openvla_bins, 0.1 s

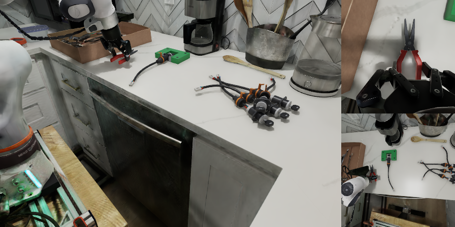R -224 -255 985, 13 57 81, 89 29 -35, 63. Camera 392, -2 -81 -58

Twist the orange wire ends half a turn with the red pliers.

128 130 130 127 128 128 190
